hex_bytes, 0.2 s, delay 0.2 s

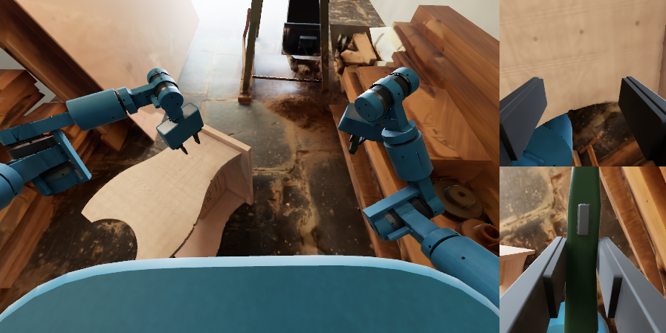R 348 519 490, 16 92 36, 90 1 -43, 21. L -224 606 540, 2 99 13, 66 -11 74, 54. Base. Camera 1262, 0 81 59, 100 1 0

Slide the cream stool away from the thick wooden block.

800800800800800800FFF8008008008008008003FB8767CE81A
